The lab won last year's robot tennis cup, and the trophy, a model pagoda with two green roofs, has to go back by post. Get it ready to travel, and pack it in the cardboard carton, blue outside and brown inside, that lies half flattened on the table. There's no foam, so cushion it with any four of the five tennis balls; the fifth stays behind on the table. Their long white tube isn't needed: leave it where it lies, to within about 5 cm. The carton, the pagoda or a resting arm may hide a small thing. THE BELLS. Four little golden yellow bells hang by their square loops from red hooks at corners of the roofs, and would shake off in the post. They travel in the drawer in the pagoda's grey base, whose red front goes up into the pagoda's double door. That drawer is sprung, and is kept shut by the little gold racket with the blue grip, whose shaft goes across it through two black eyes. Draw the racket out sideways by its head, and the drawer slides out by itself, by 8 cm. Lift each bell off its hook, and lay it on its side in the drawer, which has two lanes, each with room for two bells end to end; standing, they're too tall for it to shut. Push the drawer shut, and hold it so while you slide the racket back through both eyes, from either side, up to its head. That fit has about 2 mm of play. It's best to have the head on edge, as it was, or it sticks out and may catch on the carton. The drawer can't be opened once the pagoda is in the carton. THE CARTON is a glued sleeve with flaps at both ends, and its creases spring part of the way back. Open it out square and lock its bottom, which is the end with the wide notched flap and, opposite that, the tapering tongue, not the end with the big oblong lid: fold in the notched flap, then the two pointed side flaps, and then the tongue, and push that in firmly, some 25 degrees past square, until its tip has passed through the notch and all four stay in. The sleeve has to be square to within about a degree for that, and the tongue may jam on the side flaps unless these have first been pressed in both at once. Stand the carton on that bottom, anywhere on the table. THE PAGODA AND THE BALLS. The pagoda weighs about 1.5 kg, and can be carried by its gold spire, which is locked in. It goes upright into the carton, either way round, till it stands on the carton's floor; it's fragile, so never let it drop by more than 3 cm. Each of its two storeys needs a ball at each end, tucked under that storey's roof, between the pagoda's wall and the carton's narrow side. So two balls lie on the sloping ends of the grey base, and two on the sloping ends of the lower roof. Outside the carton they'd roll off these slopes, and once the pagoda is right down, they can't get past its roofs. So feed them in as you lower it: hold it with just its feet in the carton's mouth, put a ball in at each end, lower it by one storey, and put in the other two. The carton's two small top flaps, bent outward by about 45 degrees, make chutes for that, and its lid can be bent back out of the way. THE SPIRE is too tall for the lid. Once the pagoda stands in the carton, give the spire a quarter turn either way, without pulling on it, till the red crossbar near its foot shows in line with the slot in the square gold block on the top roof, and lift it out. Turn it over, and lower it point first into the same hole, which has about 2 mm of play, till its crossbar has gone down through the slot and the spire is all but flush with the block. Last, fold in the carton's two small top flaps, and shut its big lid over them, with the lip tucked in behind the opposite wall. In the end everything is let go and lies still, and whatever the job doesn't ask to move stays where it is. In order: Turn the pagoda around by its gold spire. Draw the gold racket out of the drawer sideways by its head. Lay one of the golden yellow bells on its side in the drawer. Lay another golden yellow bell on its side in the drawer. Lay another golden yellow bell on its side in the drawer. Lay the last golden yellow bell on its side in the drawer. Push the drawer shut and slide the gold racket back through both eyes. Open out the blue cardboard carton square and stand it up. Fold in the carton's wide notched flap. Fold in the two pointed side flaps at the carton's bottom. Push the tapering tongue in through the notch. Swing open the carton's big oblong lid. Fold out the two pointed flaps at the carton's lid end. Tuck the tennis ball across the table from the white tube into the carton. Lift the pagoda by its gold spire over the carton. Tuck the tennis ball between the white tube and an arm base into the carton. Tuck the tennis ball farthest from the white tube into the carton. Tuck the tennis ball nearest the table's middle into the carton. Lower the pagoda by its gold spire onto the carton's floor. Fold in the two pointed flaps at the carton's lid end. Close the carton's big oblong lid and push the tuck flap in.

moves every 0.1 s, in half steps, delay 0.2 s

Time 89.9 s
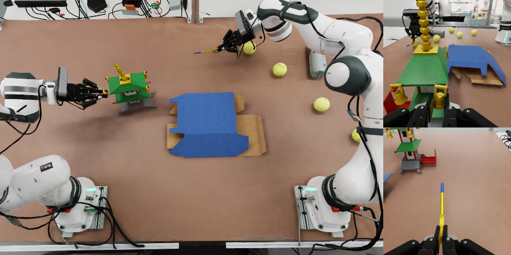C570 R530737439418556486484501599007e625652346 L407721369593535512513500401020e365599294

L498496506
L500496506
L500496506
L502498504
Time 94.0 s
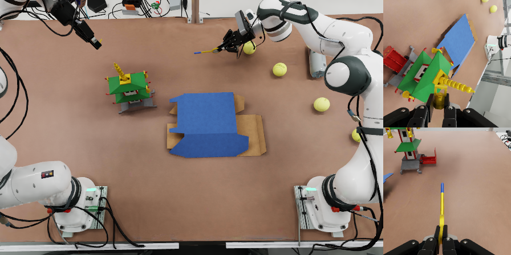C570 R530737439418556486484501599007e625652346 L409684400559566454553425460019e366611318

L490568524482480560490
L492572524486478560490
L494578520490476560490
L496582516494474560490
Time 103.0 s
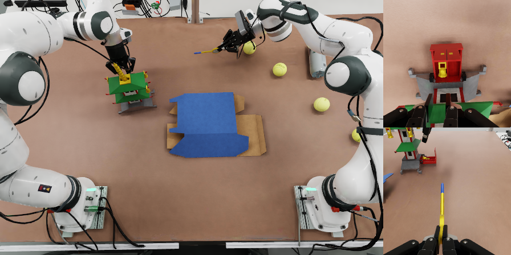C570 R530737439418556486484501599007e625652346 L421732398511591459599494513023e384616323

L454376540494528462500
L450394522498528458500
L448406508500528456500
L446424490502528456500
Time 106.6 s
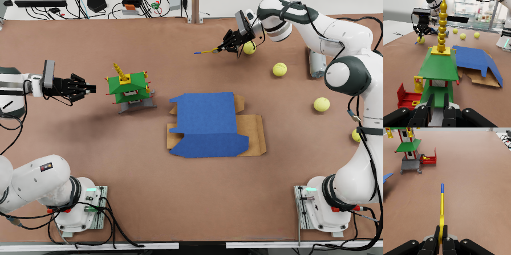C570 R530737439418556486484501599007e625652346 L396715373593535513517492402018e363599293

L516502502508500500500
L514500502
L512498502
L510496504
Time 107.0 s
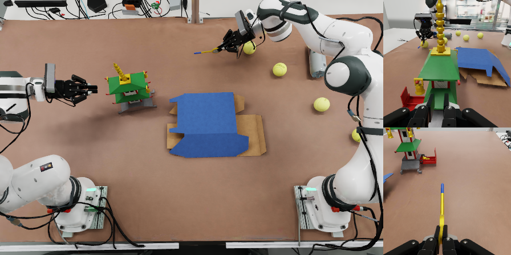C570 R530737439418556486484501599007e625652346 L397716373593533518519499402018e363599293

L510498504
L508498504
L506498504
L502496504
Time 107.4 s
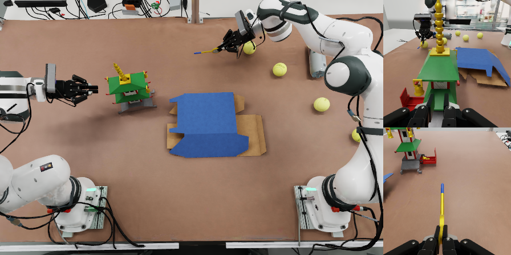C570 R530737439418556486484501599007e625652346 L398716373593533517518500402018e363599293

L500496504
hold
hold
hold
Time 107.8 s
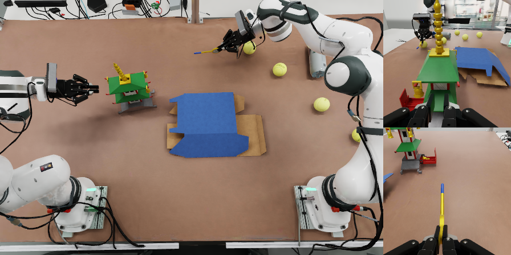C570 R530737439418556486484501599007e625652346 L399716373593534517518501402018e364599292

hold
L518500504
L536500506
L552500508
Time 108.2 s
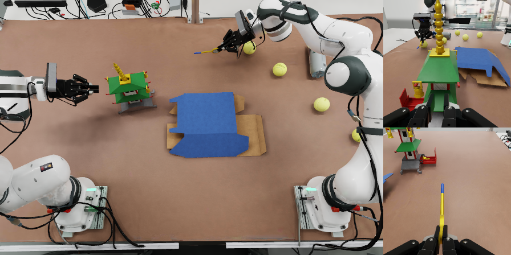C570 R530737439418556486484501599007e625652346 L399716373593534517518500402018e364599292

L560500506500500502500
L552502502
L538502496
L528502496
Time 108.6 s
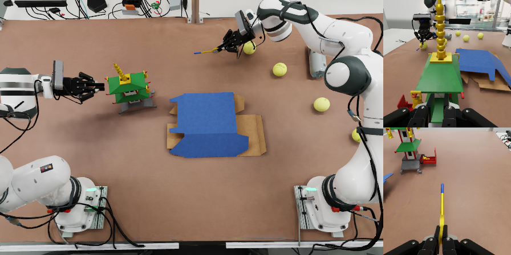C570 R530737439418556486484501599007e625652346 L406716376593534517518500402018e365599293

L524500498
L526502500500500500500
L534502502
L540504504500504500500
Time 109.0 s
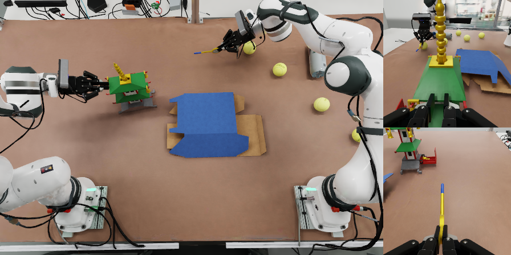C570 R530737439418556486484501599007e625652346 L410715377592534517518500402018e367598292

L542504506
L544504508500506500500
L542506510500506500500
L542506514500506500500
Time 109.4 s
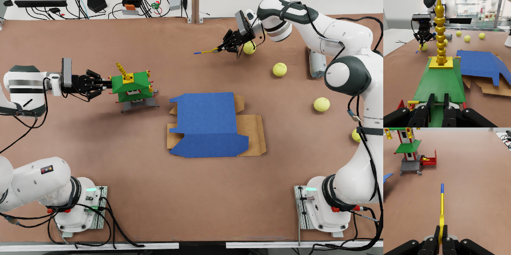C570 R530737439418556486484501599007e625652346 L413715378592534517518500402018e368598292

L542508514498506498500
L542510516498506498500
L542512518498506498500
L534514516498506498500
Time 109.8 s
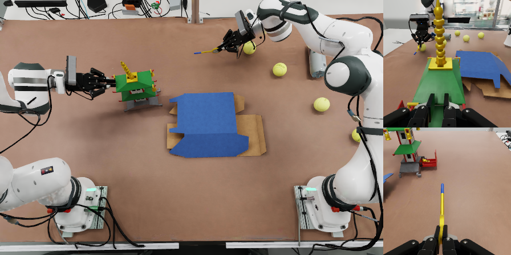C570 R530737439418556486484501599007e625652346 L417714379592535516516501401018e369598293

L524520512
L494524506
L470526502
L454526504
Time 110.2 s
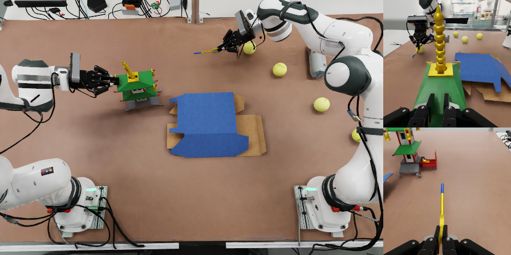C570 R530737439418556486484501599007e625652346 L421713380593535514515501401018e370598293

L440528508
L444530520498506498512
L456530530498508496512
L468528534498510496512
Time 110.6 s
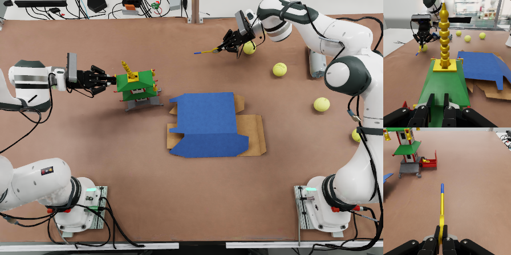C570 R530737439418556486484501599007e625652346 L416713382592536517517501402019e369598293

L476530532498510496515
L478530530498510496515
L480532526496510496513
L480530520496510496500
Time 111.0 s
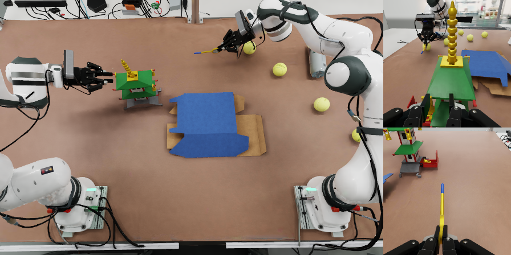C570 R530737439418556486484501599007e625652346 L413714386592535517518501402038e367600297

L480530516496510498500
L480528514496508498500
L480528512496508498500
L482526506496510498500
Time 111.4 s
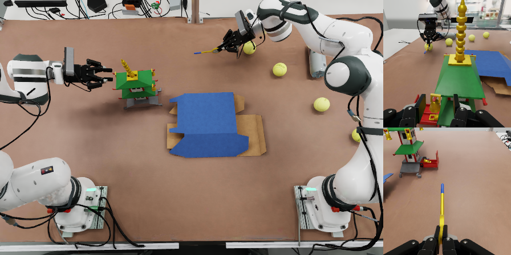C570 R530737439418556486484501599007e625652346 L412715390592535517517501402045e365601300

L484526502496510498500
L484526498496510498500
L486526494496510498500
L486524492496510498500
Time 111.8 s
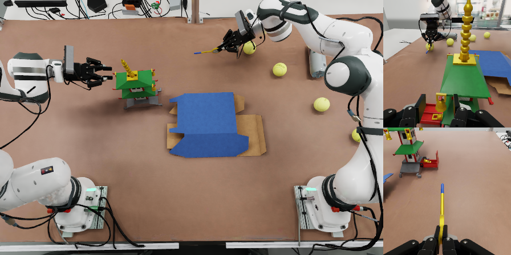C570 R530737439418556486484501599007e625652346 L412715392592535517518501402045e364602302

L486524492498510498500
L488520494498508498500
L492514498498504496500
L496508498
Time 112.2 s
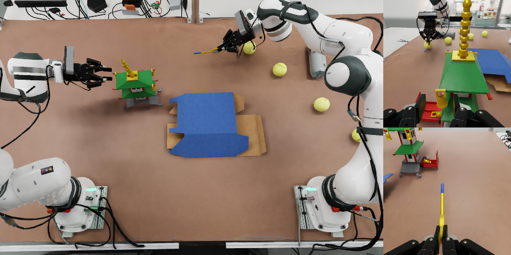C570 R530737439418556486484501599007e625652346 L411717392592535514515500401045e364603304

hold
L502496498
L502494498
L502494496
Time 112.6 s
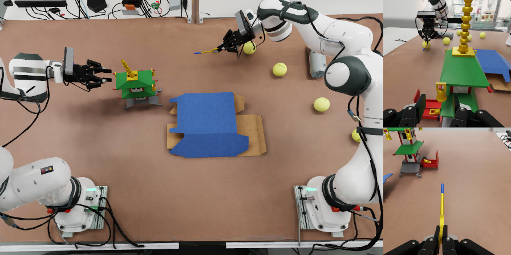C570 R530737439418556486484501599007e625652346 L410719392593534513514498401045e362605307

L502496496
L502496496
L502496496
L502496496
L502496496
L502496496
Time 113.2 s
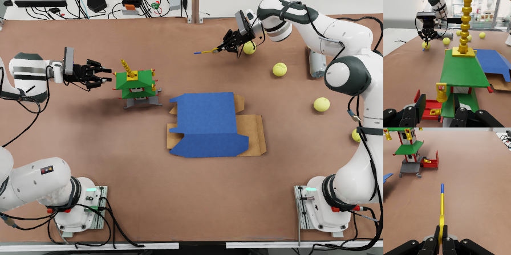C570 R530737439418556486484501599007e625652346 L410719392593533513514499401045e362605307

L502496496
L502496496
L502498496
L502498494
L502500496
hold
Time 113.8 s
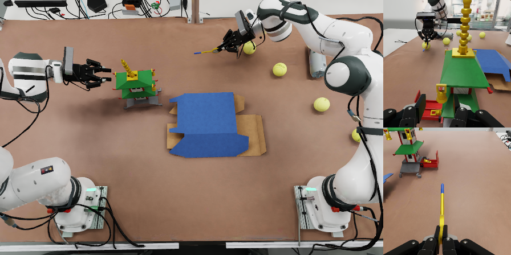C570 R530737439418556486484501599007e625652346 L410718392593534513514500401045e362604306

hold
hold
hold
hold
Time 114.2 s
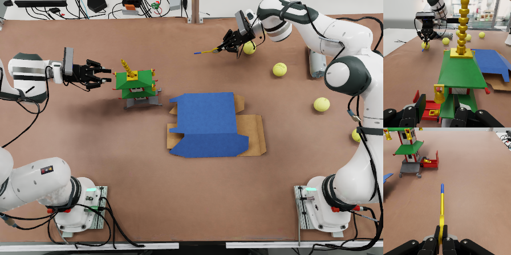C570 R530737439418556486484501599007e625652346 L410718391593534513513500401045e362604306

L510510504500504500500
L518516506500506500500
L524522506500508500500
L518522508500508500500
L516526512
L512528514
L512528516
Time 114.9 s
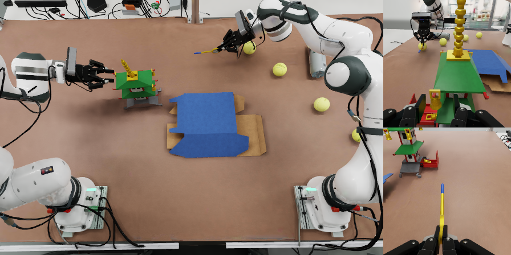C570 R530737439418556486484501599007e625652346 L413718390594534510511500401045e363604306

L514528518
L516528520
L516528520
L512526522
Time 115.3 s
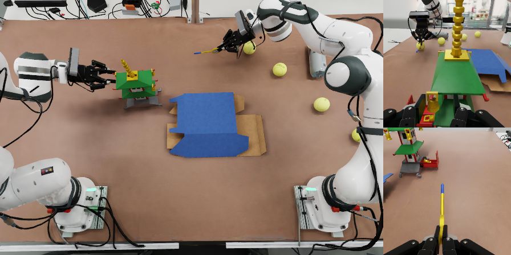C570 R530737439418556486484501599007e625652346 L415719390593534509510500400045e364604306

L510522522
L508520522
L506518524
L504518524
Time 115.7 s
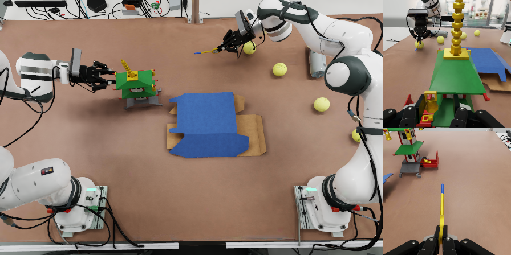C570 R530737439418556486484501599007e625652346 L416720389593535508509499400045e364605307

L504518524
L504516522
L502514520
L502508514500498498460
L500502508500498498460
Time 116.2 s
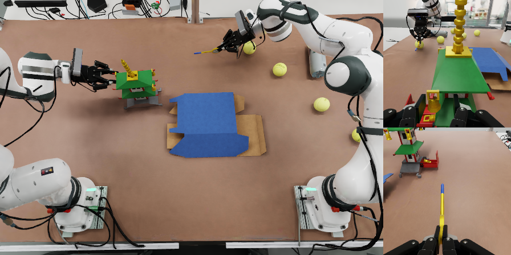C570 R530737439418556486484501599007e625652346 L417722391594535508509500400045e363606309

L500496502500498500460
L500494498502498500473
L500492496502500502481
L498494494500500502481
